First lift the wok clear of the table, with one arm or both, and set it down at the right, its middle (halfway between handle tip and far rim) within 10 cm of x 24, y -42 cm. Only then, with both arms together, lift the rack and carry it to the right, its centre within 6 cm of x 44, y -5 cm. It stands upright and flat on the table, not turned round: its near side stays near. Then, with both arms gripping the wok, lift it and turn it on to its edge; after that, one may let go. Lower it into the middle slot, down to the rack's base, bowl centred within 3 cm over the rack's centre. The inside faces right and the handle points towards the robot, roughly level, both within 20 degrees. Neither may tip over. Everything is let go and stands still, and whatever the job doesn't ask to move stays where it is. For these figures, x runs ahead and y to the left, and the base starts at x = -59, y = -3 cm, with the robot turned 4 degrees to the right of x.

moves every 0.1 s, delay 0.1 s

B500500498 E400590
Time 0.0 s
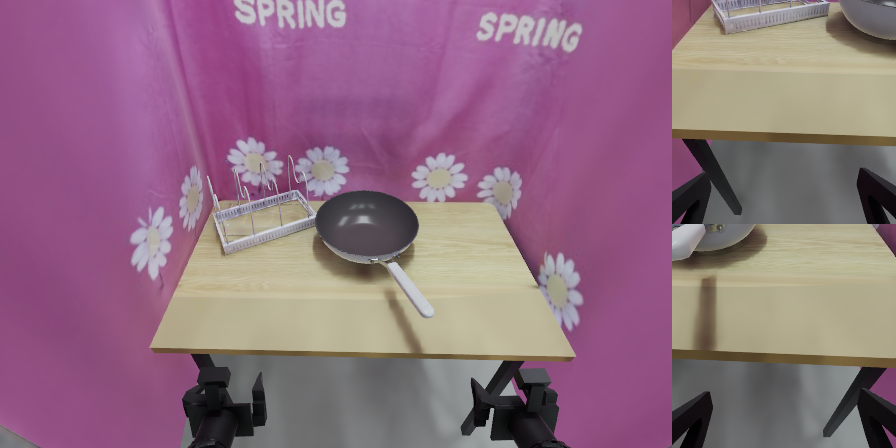C540 R577659324498540592600500503089e574643166 L453658325499538593600499501089e461644166 E500540

L498500500 E400590
L498500500 E437544
E487506
hold
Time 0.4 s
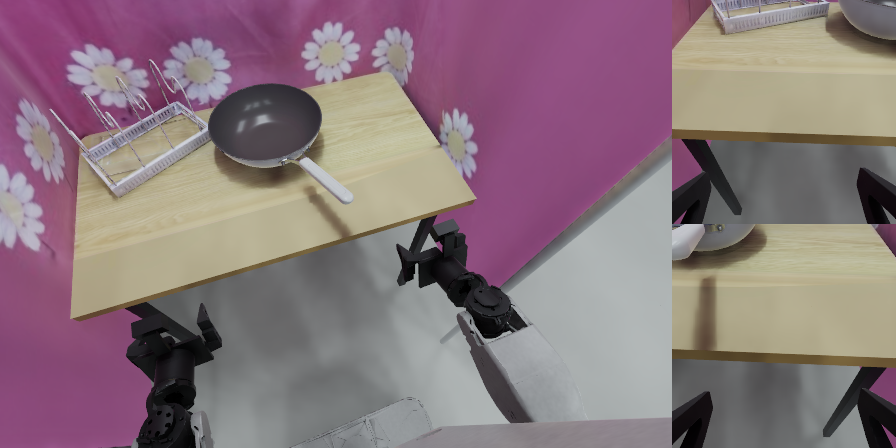C557 R542654340466540585593500537089e594638190 L425653299467538587593499536089e488639152 E480558

hold
R500493500e500493500 L499493500e499493500
R500486500e500486500 L499486500e500486500
R500480500e500480500 L500480500e500480500
R500478500e500478500 L500478500e500478500
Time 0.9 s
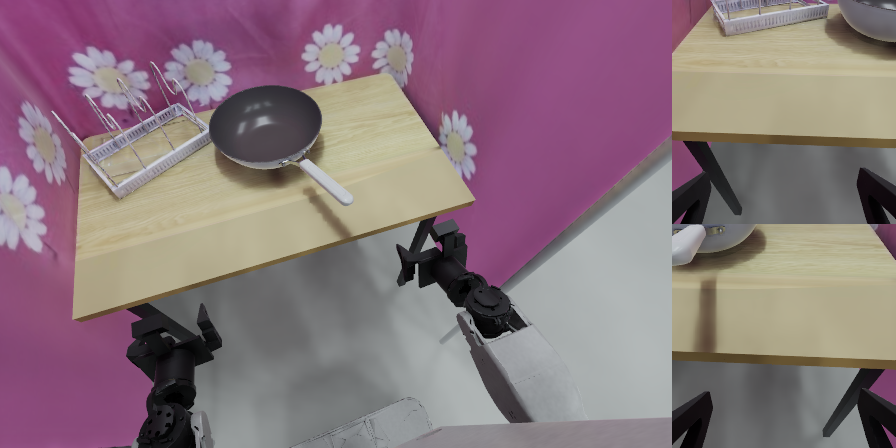C557 R542653340466540585593500537089e594638190 L425652299467538587593499536089e488638152 E480558

R500477500e500478500 L500478500e500478500
R500477500e500478500 L500478500e500478500
R500477500e500478500 L500478500e500478500
R500478500e500478500 L500478500e500478500
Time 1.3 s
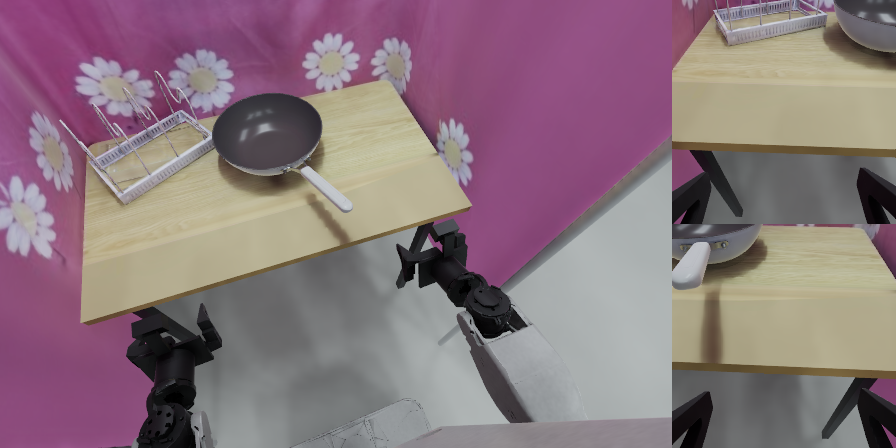C559 R546658336467540585593500537089e597642186 L429657295468538587594499535089e490643148 E480558

R500477500e500478500 L500478500e500477500
R500477500e500477500 L500477500e500477500
R500477500e500477500 L500477500e500477500
R500478500e500478500 L500477500e500478500
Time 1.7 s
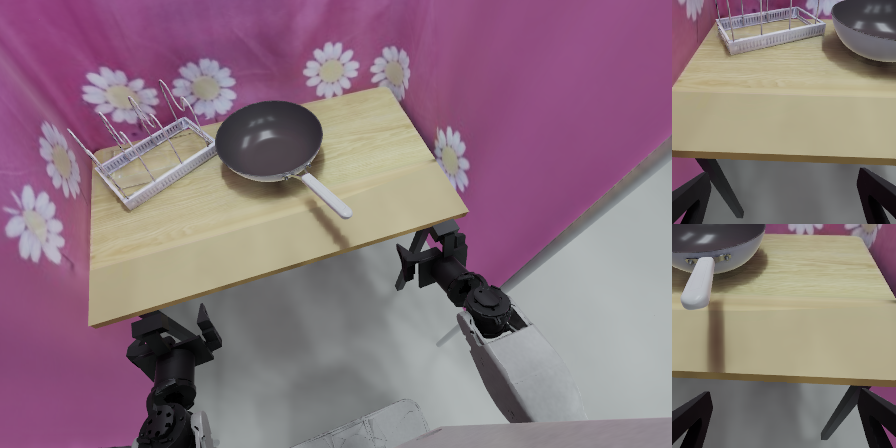C558 R543656338467540586593500536089e593640187 L425655298468538587594499534089e486641150 E480558

R500478500e500478500 L500478500e500478500
R500478500e500478500 L500478500e500478500
R500477500e500478500 L500478500e500477500
R500478500e500478500 L500478500e500477500
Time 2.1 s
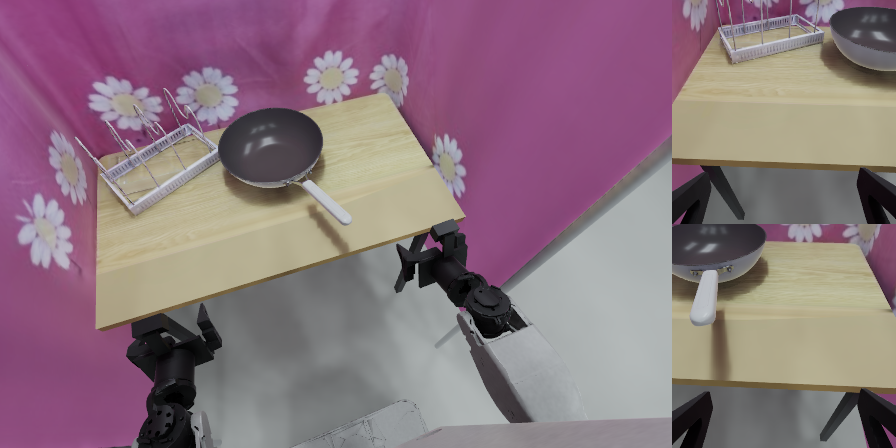C558 R539657338466540585593500537089e591641189 L422656297467538587593499536089e484642150 E480558

R500477501e500478501 L500477500e500477500
R500478500e500478500 L500477500e500477500
R500478500e500478500 L500477500e500478500
R500478500e500478500 L500478500e500478500
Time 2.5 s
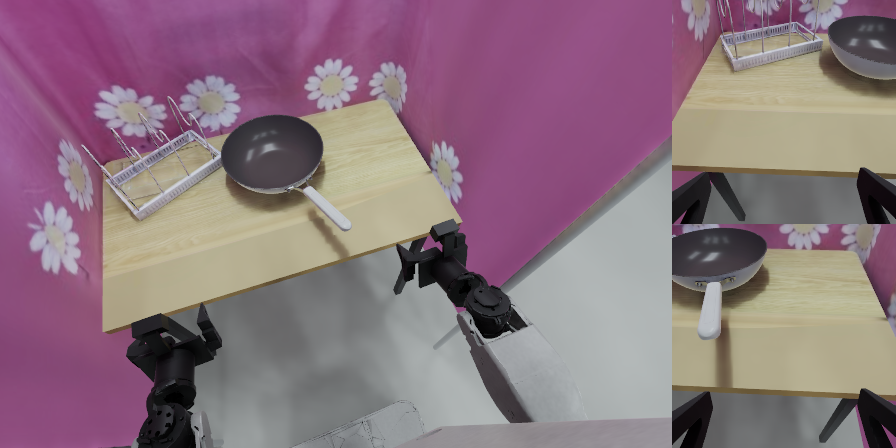C558 R544655340466540585593500538089e596639190 L427654297467538586593499536089e490639151 E480558

R500478500e500478500 L500478500e500477500
R500478500e500477500 L500477500e500477500
R500477500e500477500 L500477500e500477500
R500478500e500478500 L500478500e500478500
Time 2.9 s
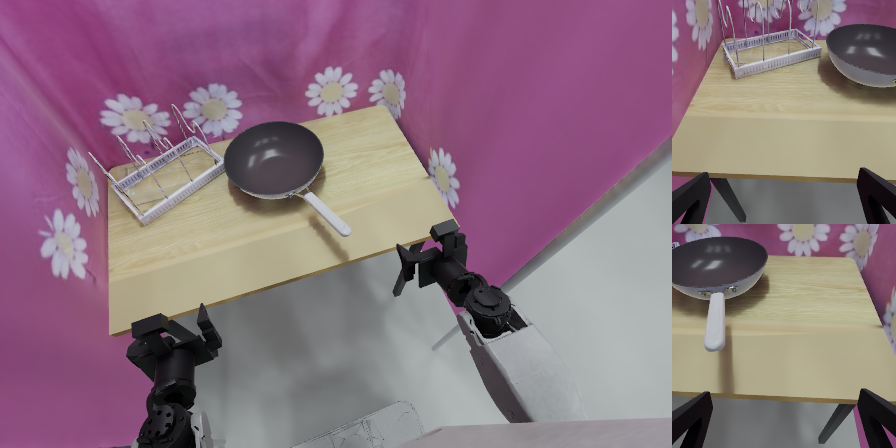C558 R541655339465540585592500538089e595639190 L425654296466538586593499537089e489640150 E480558

R500478500e500478500 L500478500e500478500
R500478500e500478500 L500478500e500478500
R500478500e500478500 L500477500e500477500
R500478500e500477500 L500477500e500477500
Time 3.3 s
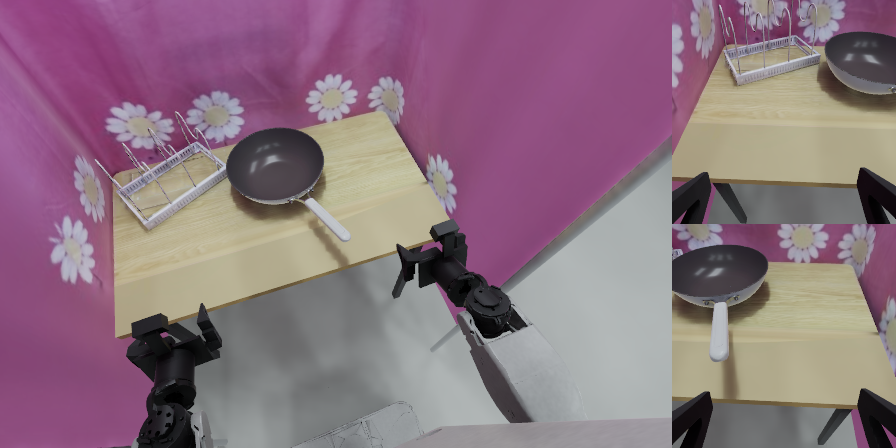C558 R544659338467540586593500536089e595643188 L426658298468538587594499535089e488644151 E480558

R500478500e500478500 L500478500e500477500
R500478500e500478500 L500478500e500478500
R500478500e500478500 L500478500e500478500
R500481500e500481500 L500481500e500481500
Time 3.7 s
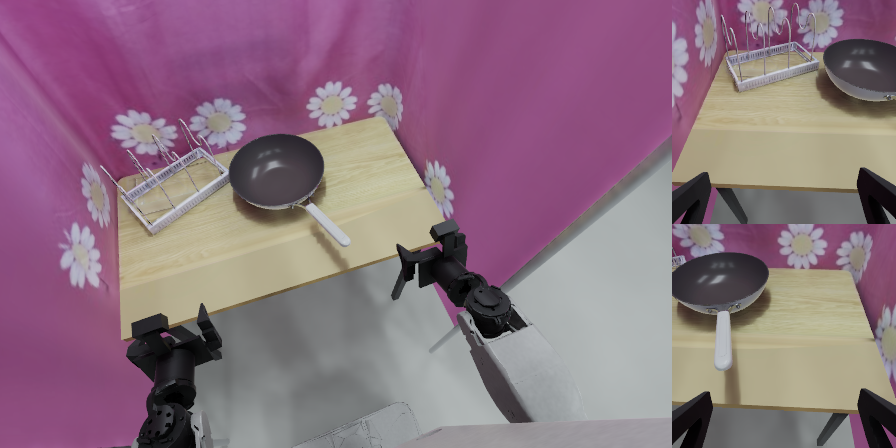C558 R543657335469540586594500534089e590642184 L424656297470538588594499533089e482642148 E480558

R500488500e500487500 L500487500e500487500
R500495500e500492500 L500494500e500492500
Re500495500 L500497500e500495500
Re500498500 Le500498500
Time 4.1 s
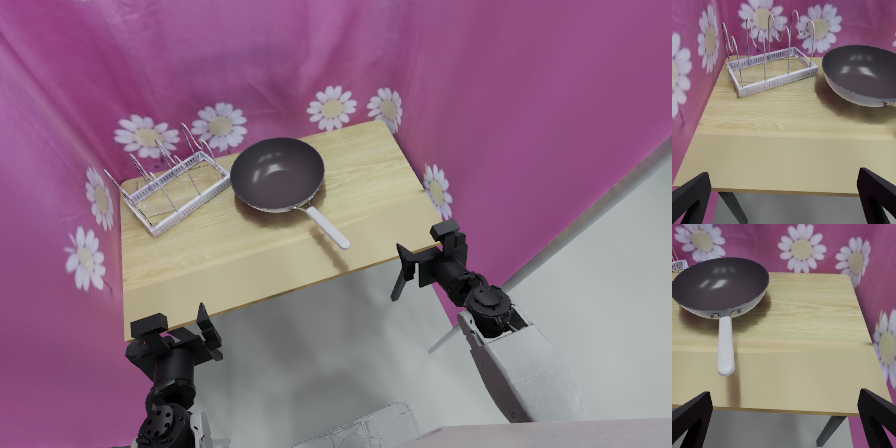C557 R540655339468540586593500536089e589640189 L422653299469537587594499534089e482640151 E480558

Re500499500 Le500499500
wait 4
B505498505
B509496509
B514494513
B517493515
B518492516
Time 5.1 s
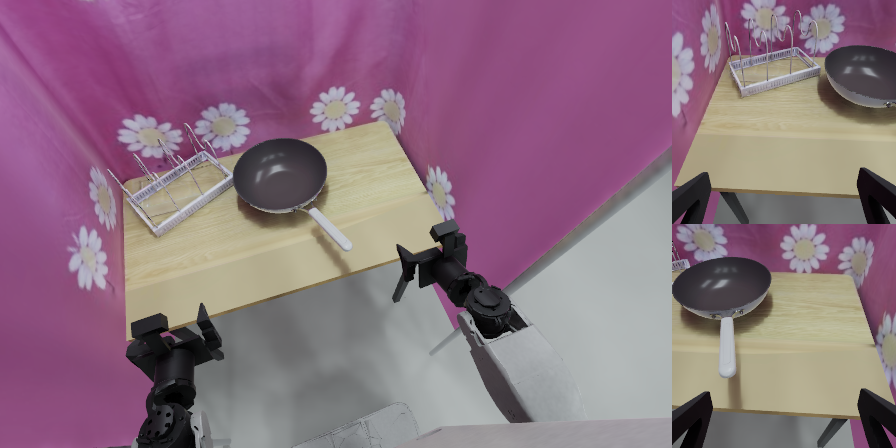C557 R539655339467540586593500536089e589640189 L421654299468537587594499535089e482640152 E480558

B518492516
B518491515
B518491515
B518491515
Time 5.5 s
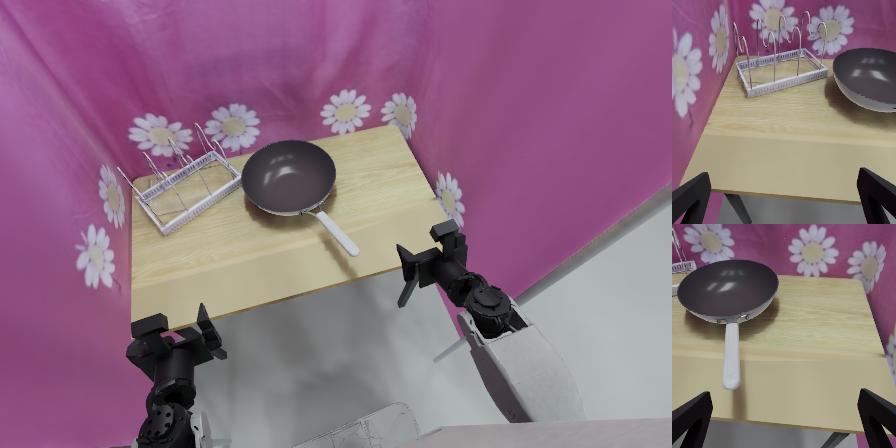C558 R544655339465540585592500539089e598639191 L427653296466537586593499537089e492640150 E480558

B518491515
B519491515
B519491515
B519491515
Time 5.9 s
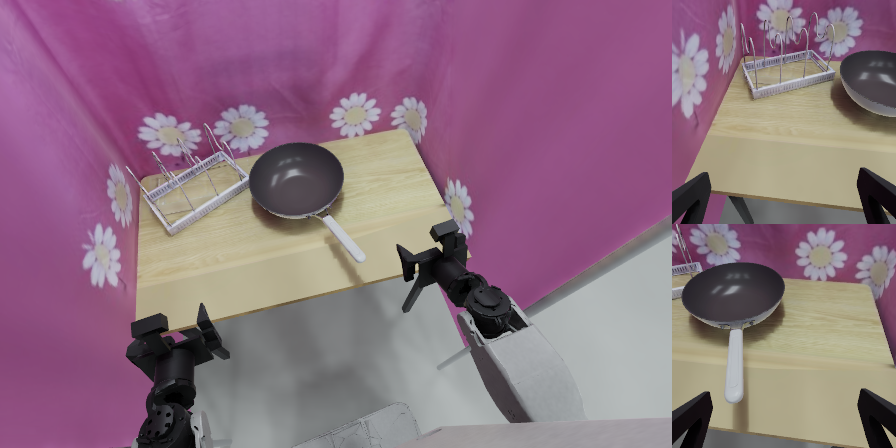C558 R544655339466540585593500537089e596640190 L427654298467537587593499536089e490640151 E480558

B518491516
B518491516
B518491515
B518491515
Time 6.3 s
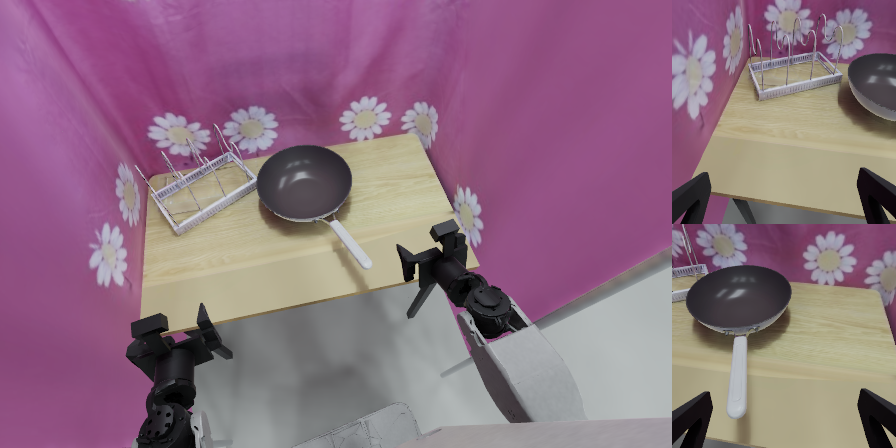C558 R541657335466540585593500537089e593641185 L424655293467537587593499536089e487642147 E480558

B518491515
B518491515
B518491516
B518491515
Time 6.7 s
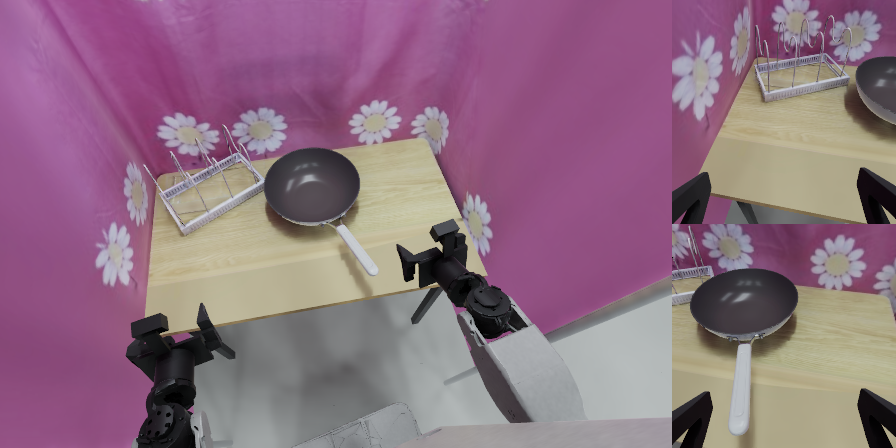C558 R542657338466540585593500538089e595641189 L425655295467537587593499536089e489641149 E480558

B518492515
B518492515
B518491515
B518491516
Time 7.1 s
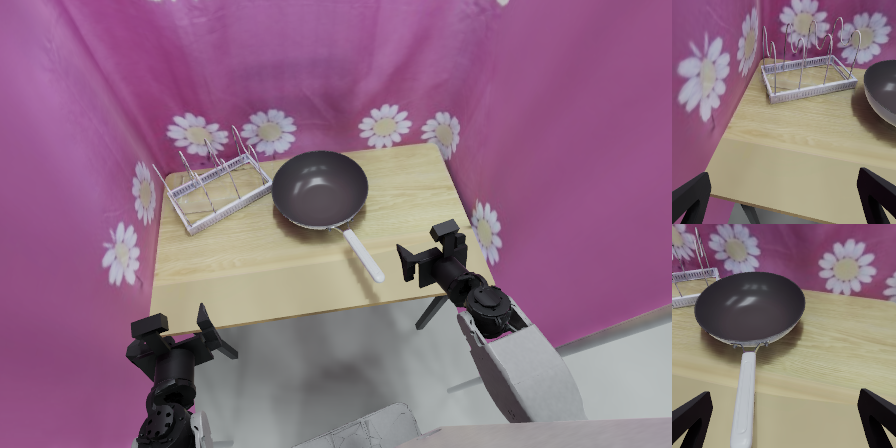C559 R542660337467540585593500536089e593644187 L425658296468537587594499535089e486645149 E480558

B518491516
B518491516
B518491515
B518491515
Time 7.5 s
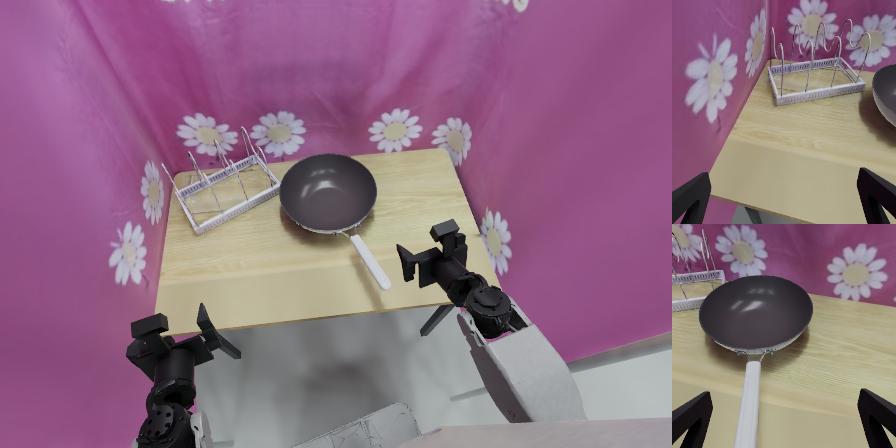C558 R539657339466540585593500537089e591641189 L421656297467537587593499536089e484642151 E480558

B518491515
B518491515
B518491515
B518491515
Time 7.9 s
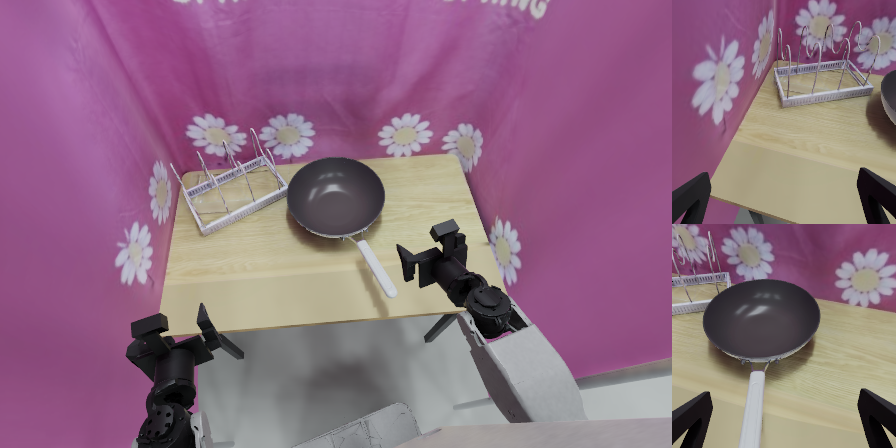C558 R544656337467540585593500536089e595640187 L427654296468537587594499535089e488640149 E480558

B518491515
B518491516
B518491515
B518491515
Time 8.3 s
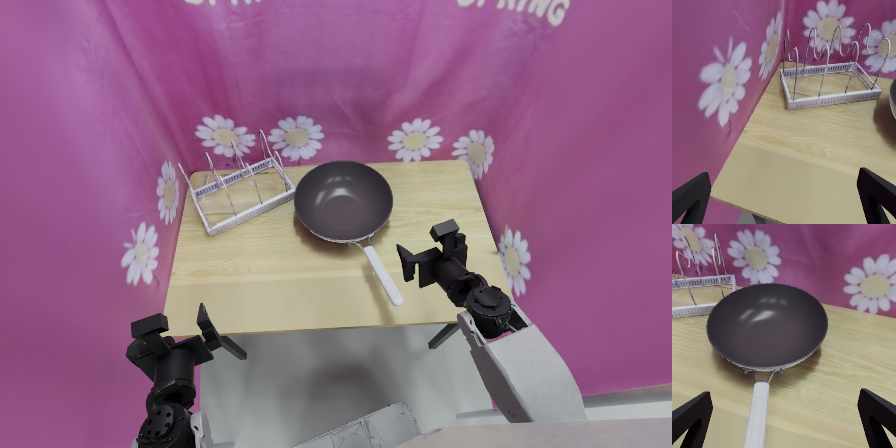C558 R541655337467540585593500536089e592639187 L423654296468537587594499535089e485640149 E480558

B518491515
B518491515
B518491516
B518491516
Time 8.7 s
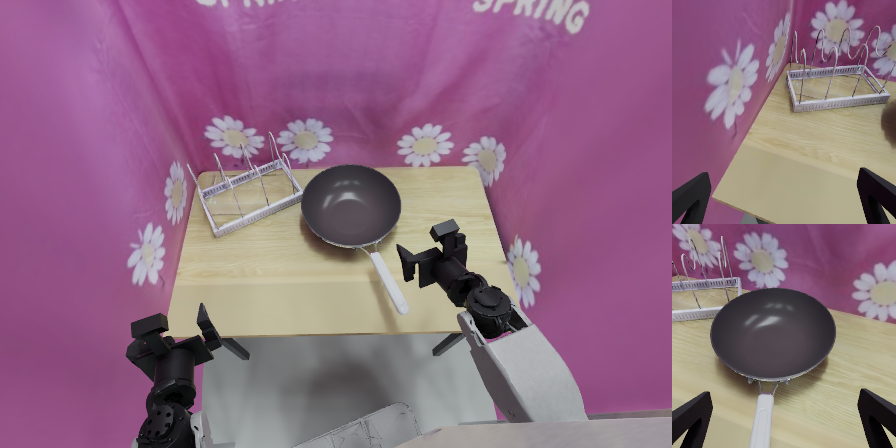C558 R544655338466540585593500537089e596640189 L427654297467537587593499536089e490640150 E480558

B518491516
B518491515
B518491515
B518491515
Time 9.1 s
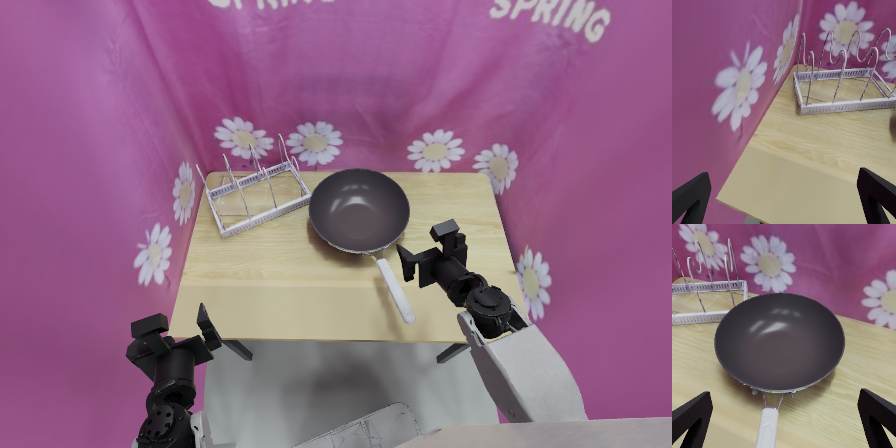C558 R539654335467540585593500536089e589638186 L421652295468537587594499535089e483638148 E480558

B518491515
B518491515
B518491515
B517491515
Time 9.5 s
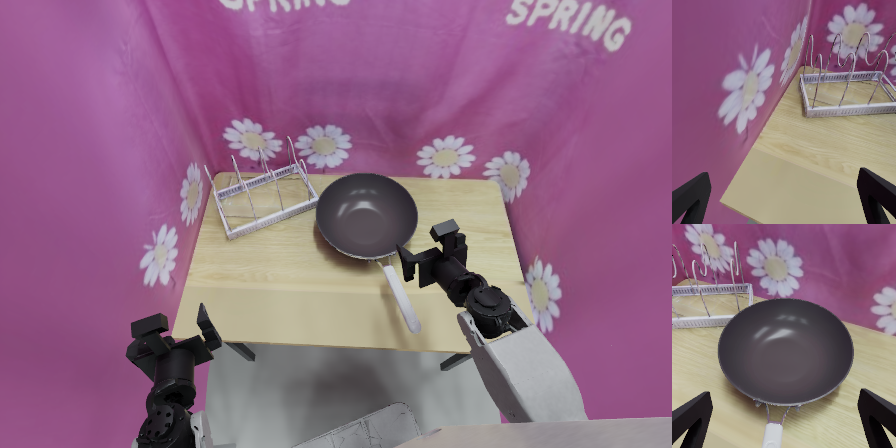C558 R540655337466540585593500537089e592640187 L423654295467537587593499536089e486640149 E480558

B517491515
B517491516
B513493511
B509495506
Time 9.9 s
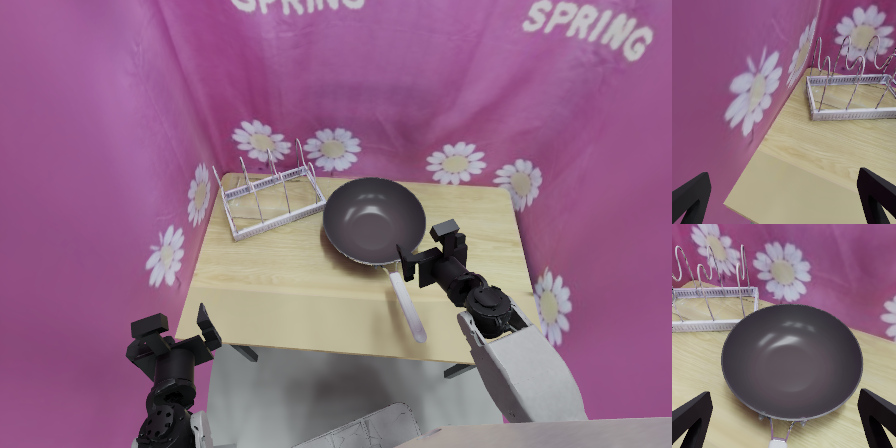C558 R542653338466540585593500537089e593637188 L425651297467537587593499535089e487638150 E480558

B505497502
hold
hold
hold
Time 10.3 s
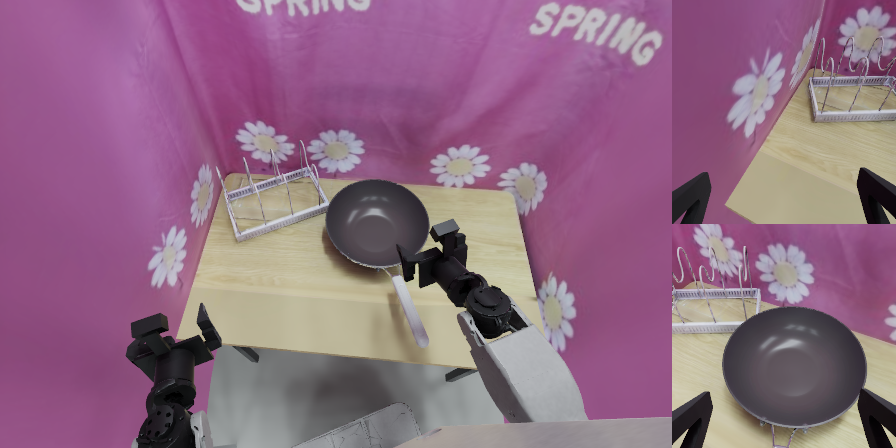C558 R542656337466540585593500538089e595641188 L425655295467537587593499536089e488641149 E480558

hold
R500504499498500499500
R500510497496501499500
R500524494491502498494
R500535492487503496494
R498547488483504495489
R497553487481505495492
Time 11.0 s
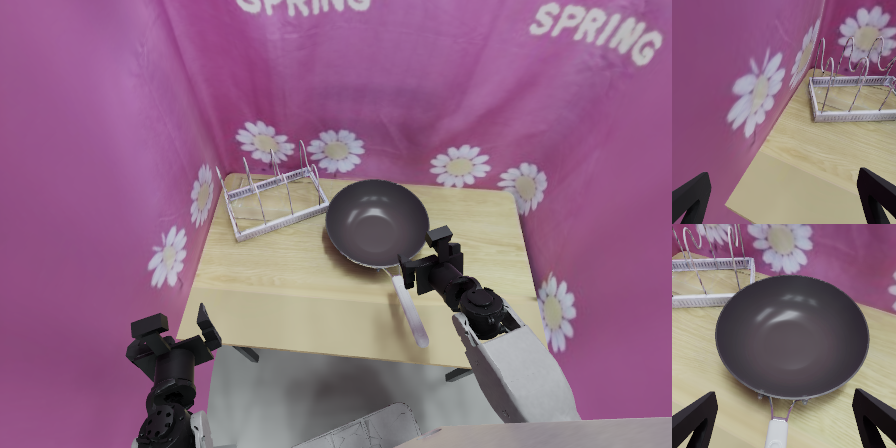C558 R543668335471553579594500535081e592641188 L425655295467537587593499536089e488641149 E480558

R497556487479506494489
R497556487479506494493e485506515
R496546490483504496491e490506516
R497539492485502496495
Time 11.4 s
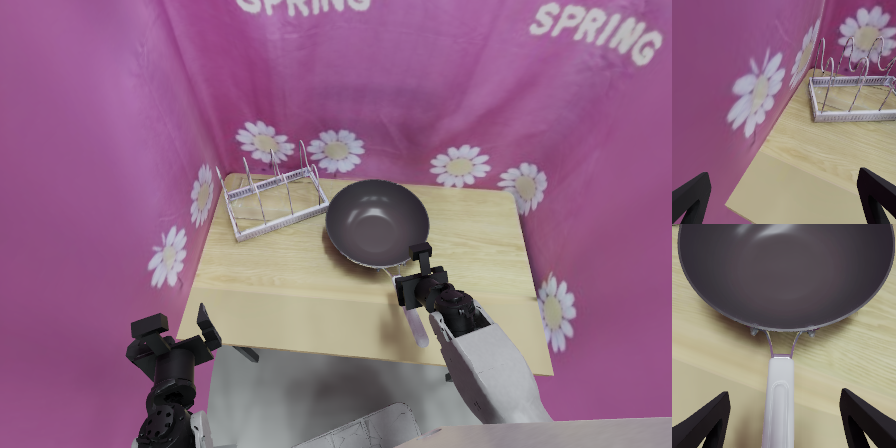C558 R542691328482576562596501526066e585643191 L425655295467537587593499536089e488641149 E480558

R501526495490503497500
R499515498494502499500
R497505499e505500506
Re509500505
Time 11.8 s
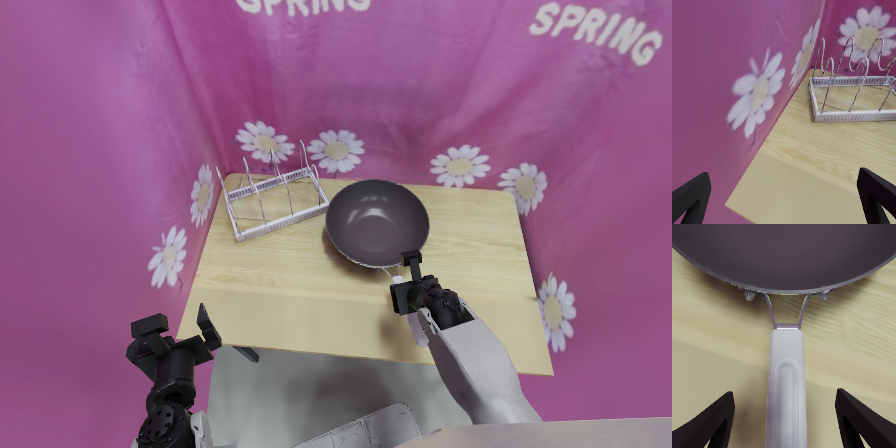C558 R542701326487584553597500524062e581645195 L425655295467537587593499536089e488641149 E480558

R502499501
hold
hold
hold
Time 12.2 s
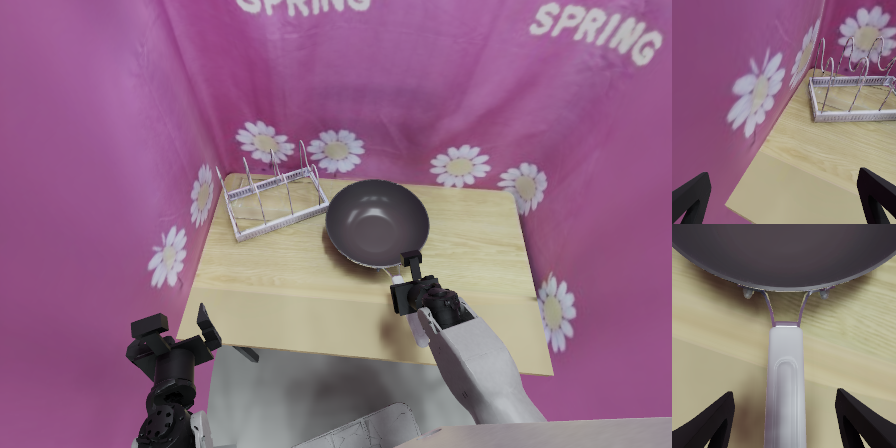C558 R543701326487584552597500524062e584645196 L425655295467537587593499536089e488641149 E480558

R499504503
R499509506
R497519513500501500492
R495526518501501500492
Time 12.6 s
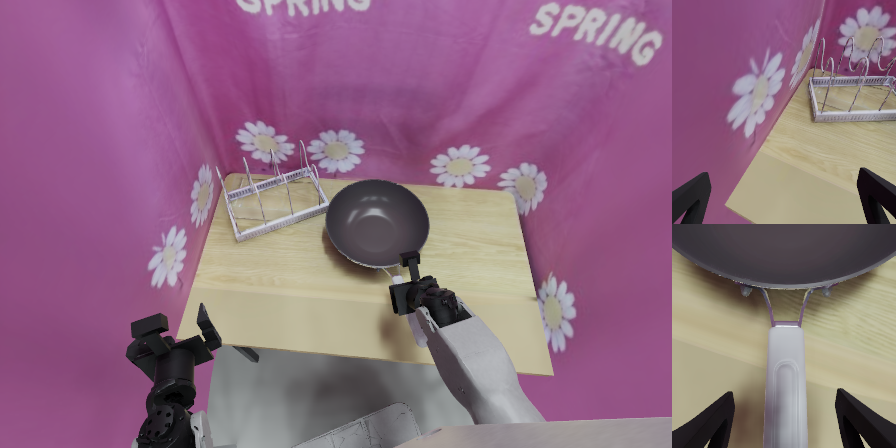C558 R542705328488585551597500524060e583646198 L425655295467537587593499536089e488641149 E480558

R495526518500500500490e509505526
R496522517500500500495e512504525
R501514513
R504506510
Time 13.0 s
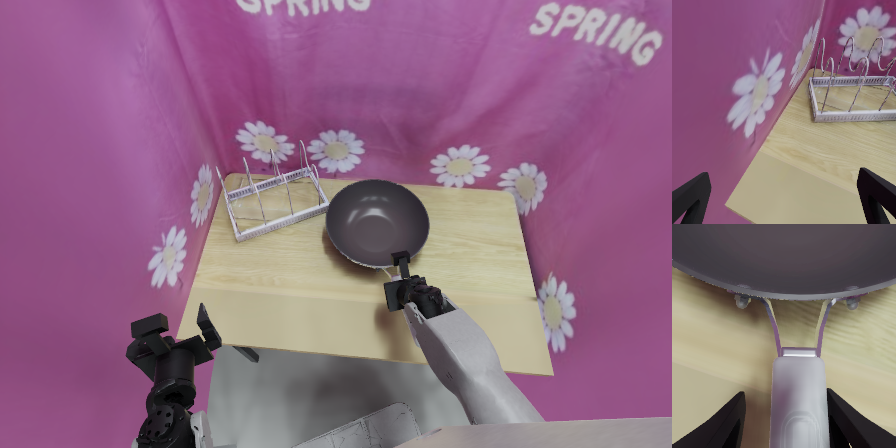C558 R540715333487585551597500524048e584648205 L425655295467537587593499536089e488641149 E480558

R501501504501500500460
R500499502500500500460
R501499500500500500467
R501500499500500500471
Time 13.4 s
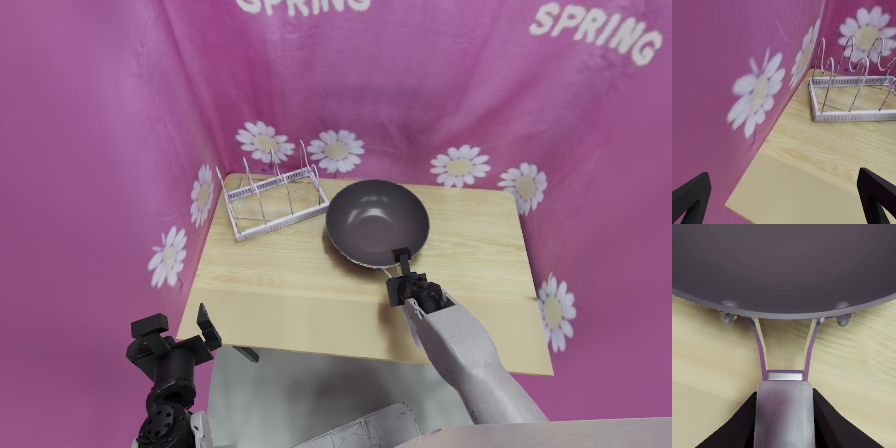C558 R540716336488584552597500523030e584648208 L425655295467537587593499536089e488641149 E480558

R501500499500500500471
R501500499500500500471
R501494500
R500488500501500500490
R499476502503500501490e511497498
R498463504505500501490e513497497
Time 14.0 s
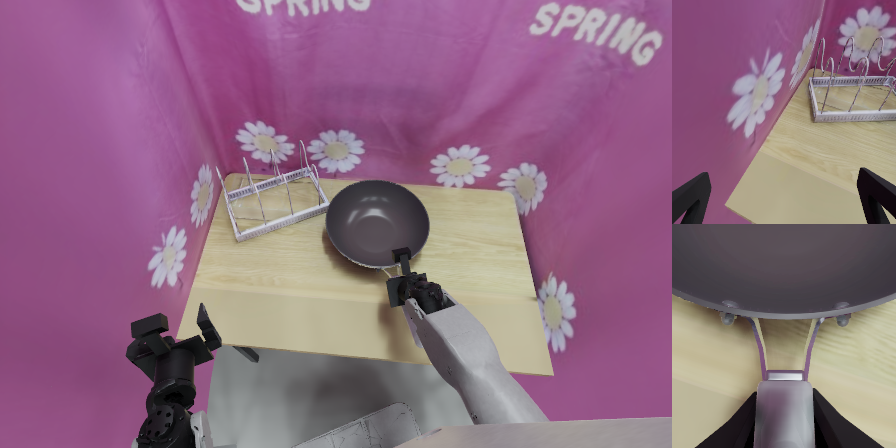C558 R540715335488585552597500523030e584648208 L425655295467537587593499536089e488641149 E480558

R499464508506499501490
R499470509505500501490
R498480509504500501490
R497482510505500501490
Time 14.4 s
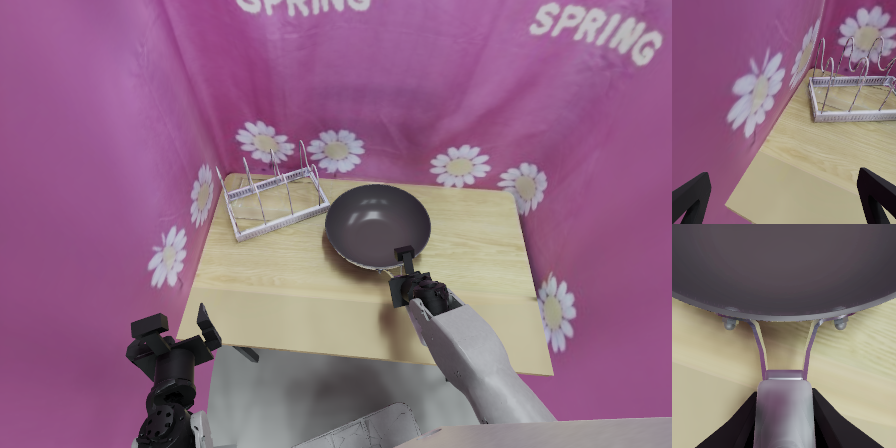C558 R541709333488585551597500524030e588647206 L425655295467537587593499536089e488641149 E480558

R496483511505500502490
R497483512505501502490
R497483512505501501490
R496483511505500502490
R497484511505500501490
R497485511505501501490
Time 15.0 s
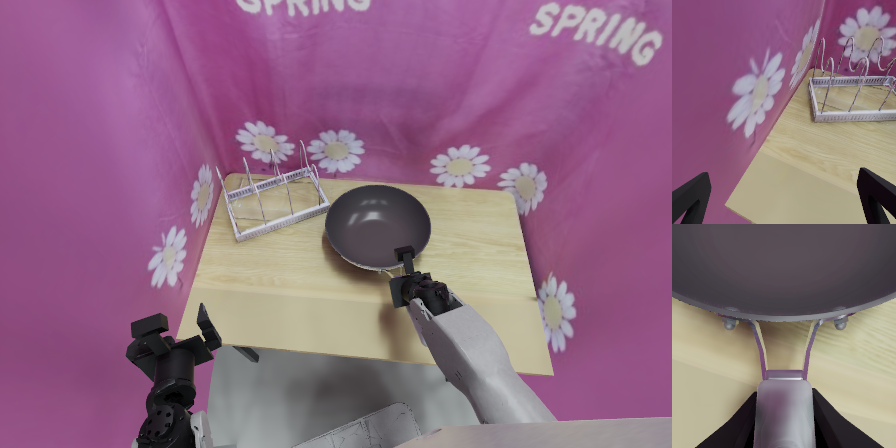C558 R541709332488585551597500524030e588647206 L425655295467537587593499536089e488641149 E480558

R497486511505501501490
R497488510504500501490
R499490509503500501490
R499494505
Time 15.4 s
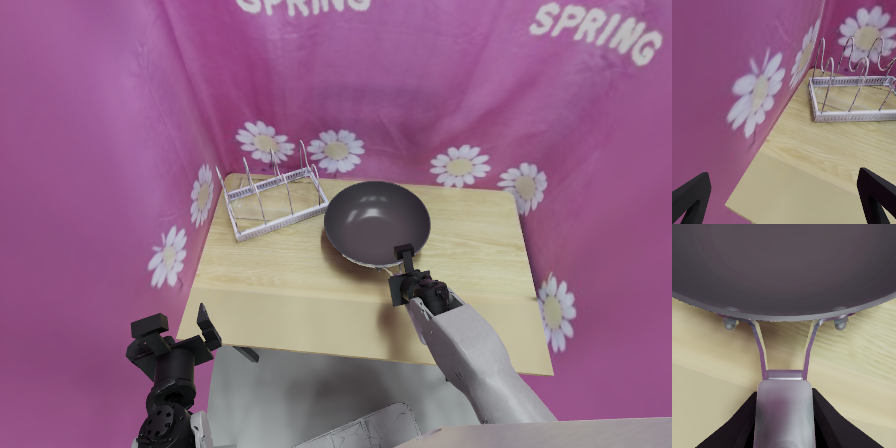C558 R540707333487584553597500524030e588647206 L425655295467537587593499536089e488641149 E480558

R501497502
hold
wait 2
R505498500500502500490
R508497501501504500490
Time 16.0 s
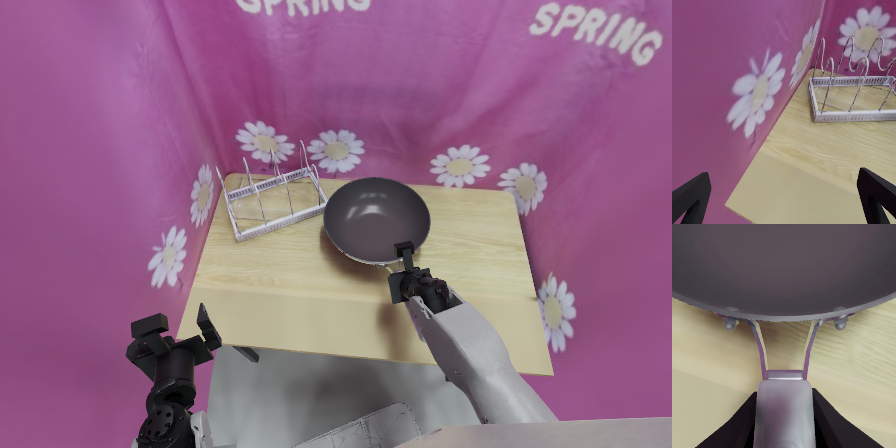C558 R540705335486583554597500524030e588648206 L425655295467537587593499536089e488641149 E480558

R517494502501508500490
R524491503501511500490e495498493
R531488504502515500490e493498492
R535487507502516500490
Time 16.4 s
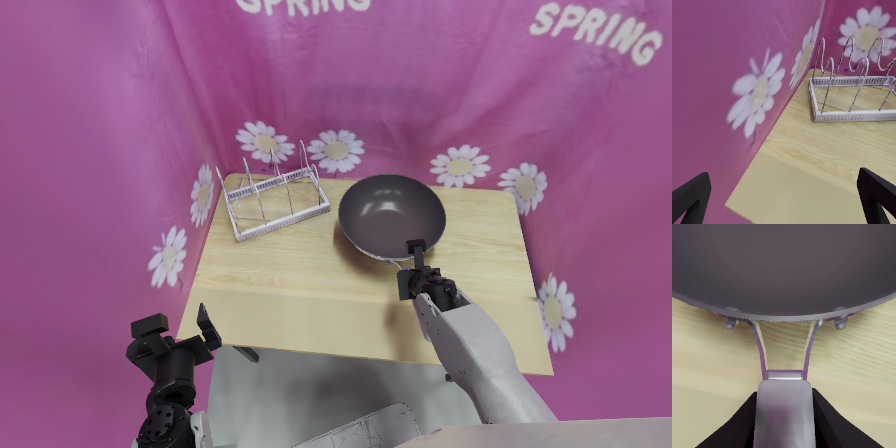C558 R547703336493583556599500512030e585647204 L425655295467537587593499536089e488641149 E480558

R538490510503518500490
R537495511502518500490
R532502512502517501490e494501509
R530508515501516501490e501502515
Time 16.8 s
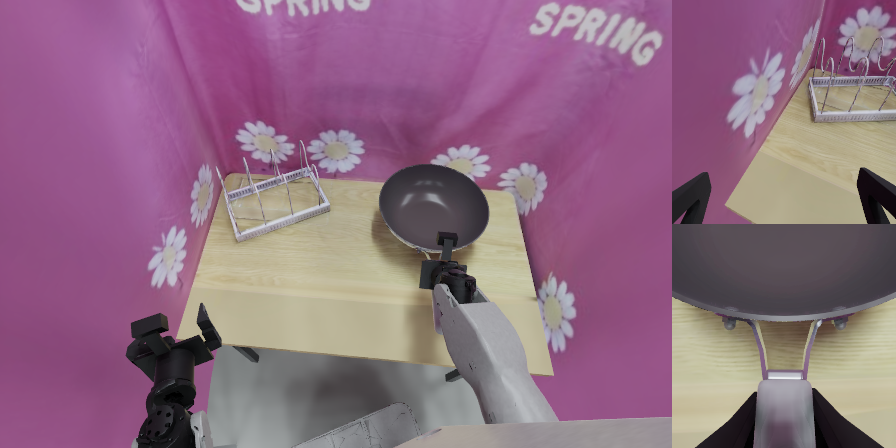C558 R564700341509580559599499485030e579647203 L425655295467537587593499536089e488641149 E480558

R534513517501515499490
R536515519501515499490
R531516516502513498490e499503519
R523518513501509499490e506502518
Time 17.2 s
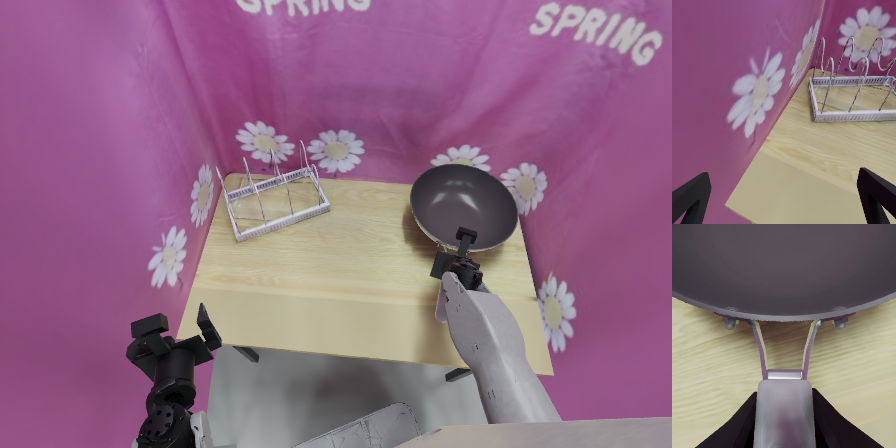C558 R575705346519579558594501466030e576649208 L425655295467537587593499536089e488641149 E480558

R513520508
R503520505499500499490
R501514502
R501510501
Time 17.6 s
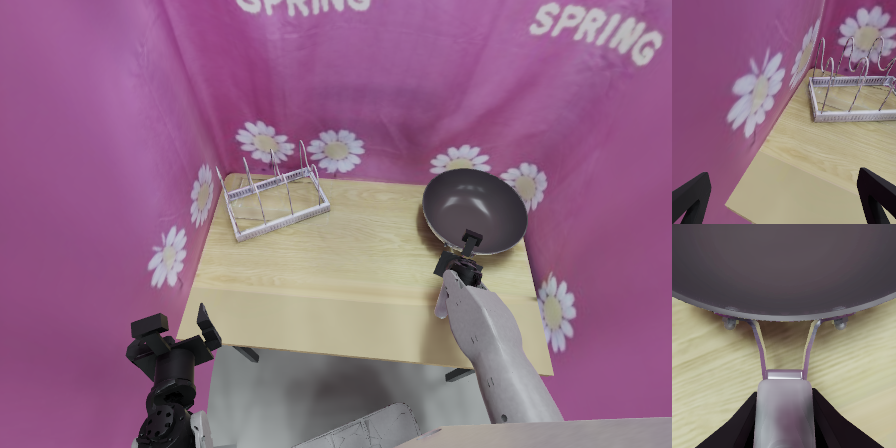C558 R581713350525579556590502457030e578650213 L425655295467537587593499536089e488641149 E480558

R503504502
R504502502e509499503
R504500501499498498526e510499503
R506500501499498498526
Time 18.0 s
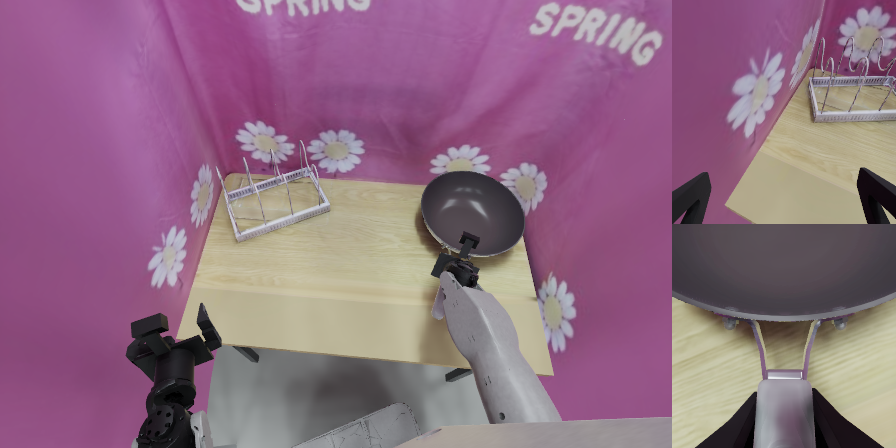C558 R581715350525579556590503456030e578650214 L425655295467537587593499536089e488641149 E480558

R503505496497498499522
R497527480490497500500
R497528477491498500500
R497517485494498501500
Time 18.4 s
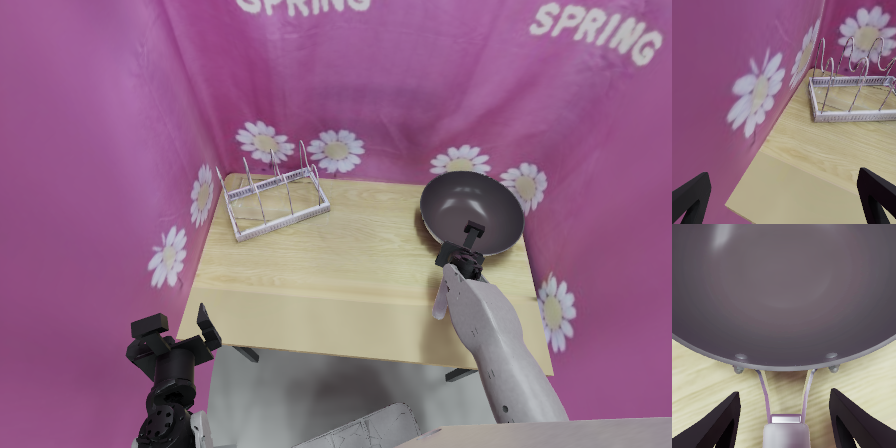C558 R583711355528575560590502457054e580650216 L425655295467537587593499536089e488641149 E480558

R497505495
R499498501
R499498502
R500499501
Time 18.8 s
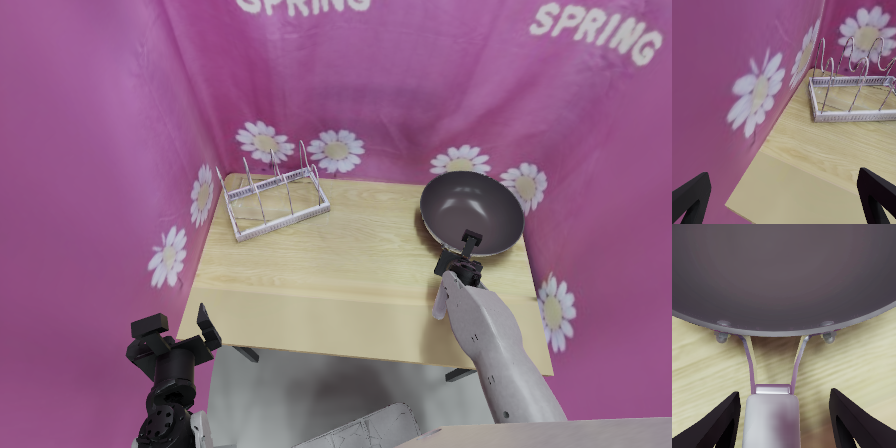C558 R583714351527577557590501457054e580650214 L425655295467537587593499536089e488641149 E480558

hold
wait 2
R499495496 L501500504
R497491494 L502501508
R494481488 L504503518498500500500
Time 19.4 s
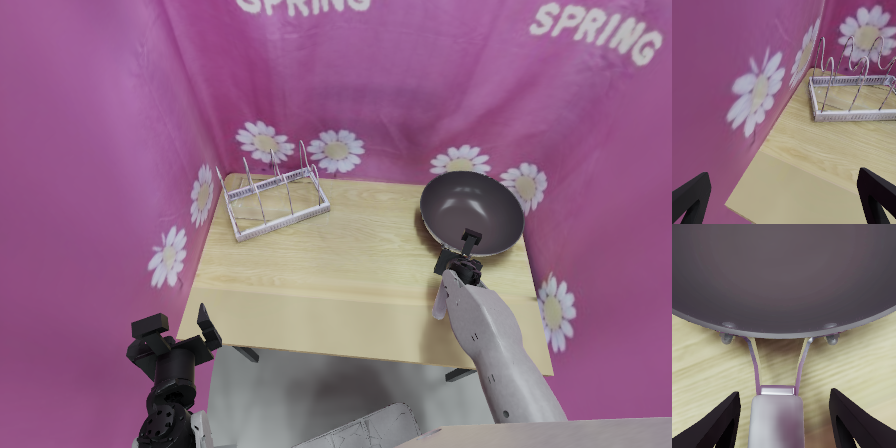C558 R582713352526577558591501458054e580650214 L425655295467538587593499536089e488641150 E480558

R491477480 L505504527498499500500
R482473482500498500500 L507505538498499499494
R477471487501496500500 L509507543497499499494e490513539
R469472504503493500500 L510507546497499499493e488512541
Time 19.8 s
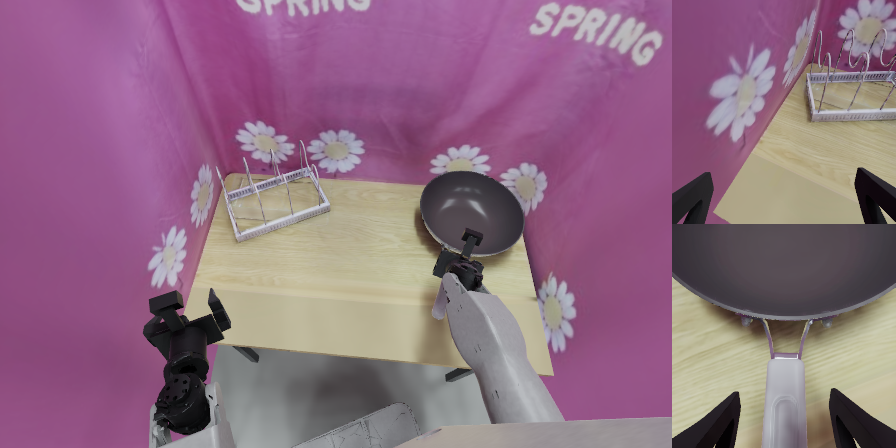C558 R579705346525577558591501459054e579649208 L427658304466541585593500537086e488644157 E480558

R464475517504490500500 L509505546498500500500
R457478532504486500500 L506506545497500500495
R456479541505485499500 L507508544496499500500
R458479546506485498500 L510507546497499499494
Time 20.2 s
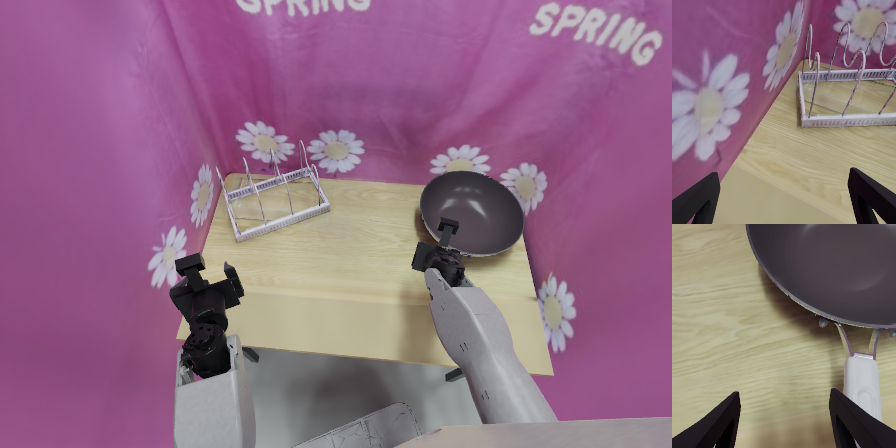C558 R560696352513575565597504475054e579649212 L431664323466546582593502538077e484649175 E480558

R456479545506485499500e514502545 L512506547498500498500e493503544
R456480543506485499500e513500547 L509506546497499499494e489501543
R459480544506485499500 L508507545497500500500
R458480545506485499500 L507506545497499500494
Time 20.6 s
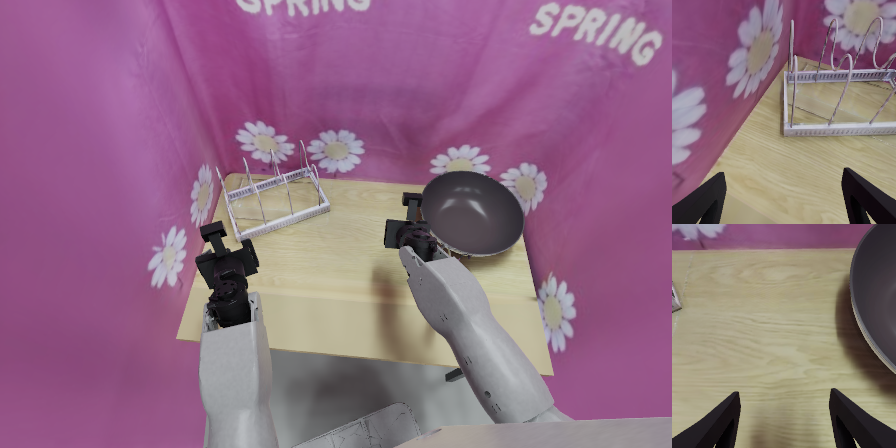C558 R539689367498570571600505498054e582651229 L436668341466550580592502538069e482651193 E480558

R456479545506485499500 L508507545497499499500
R456479545506485499500 L512506546497499499495e492494546
R458478546506485499500 L512505546497499499500e488492545
R458479545506486499500 L510505547497500499494
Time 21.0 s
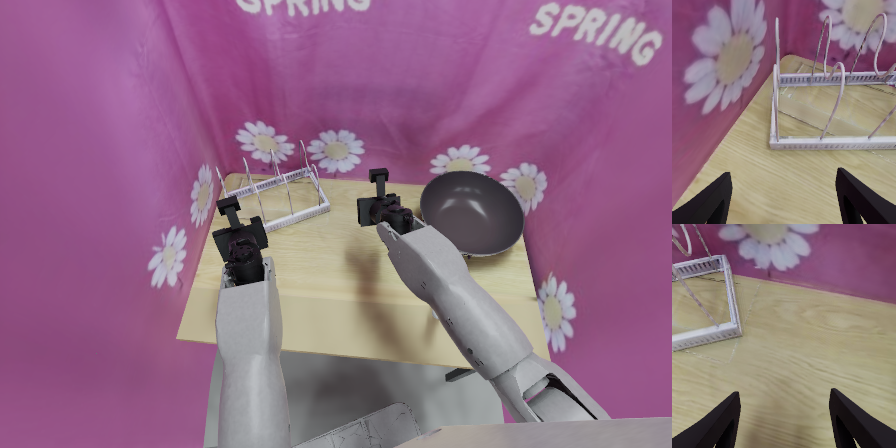C558 R519683383480566573597505522055e582649248 L440673358465555576592503540062e481649210 E480558

R458480545506487499500 L504506545497499500500
R456486541505490499496 L507505545497499500494
R455491537504493499500 L512504547497500499500e491483547
R460497529502496500500 L512502542498500499500e487483542
